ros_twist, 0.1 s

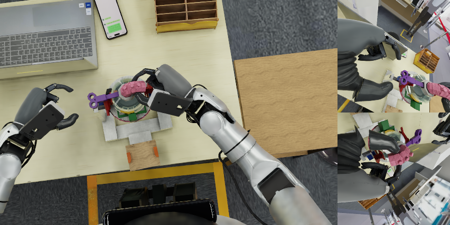R 404 5 283, 2 96 -27, 100 -2 3, 25, tips 66 97 113, 67 125 144, 46 91 76, 21 106 83, 1 113 79. L 387 173 285, 10 -83 -54, -99 -11 -1, 56, tips 62 -91 115, 59 -150 127, 32 -104 59, 13 -114 66, -8 -116 61. Camera 140 -43 1233, 20 -2 -98, -12 -99 0

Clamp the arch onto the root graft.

right_twist: {linear: {x: 0.000, y: 0.000, z: 0.000}, angular: {x: 0.00, y: 0.00, z: 0.00}}
right_gripper: {position: 0.000}
right_thumb: {thumb_x: 0.000, thumb_y: 0.000, thumb_z: 0.000}
right_index: {index_x: 0.000, index_y: 0.000, index_z: 0.000}
right_middle: {middle_x: 0.000, middle_y: 0.000, middle_z: 0.000}
right_ring: {ring_x: 0.000, ring_y: 0.000, ring_z: 0.000}
right_little: {little_x: 0.000, little_y: 0.000, little_z: 0.000}
left_twist: {linear: {x: 0.007, y: -0.048, z: -0.042}, angular: {x: 0.00, y: 0.00, z: 0.00}}
left_gripper: {position: 0.060}
left_thumb: {thumb_x: 0.000, thumb_y: 0.000, thumb_z: 0.000}
left_index: {index_x: 0.000, index_y: 0.000, index_z: 0.000}
left_middle: {middle_x: 0.000, middle_y: 0.000, middle_z: 0.000}
left_ring: {ring_x: 0.000, ring_y: 0.000, ring_z: 0.000}
left_little: {little_x: 0.000, little_y: 0.000, little_z: 0.000}
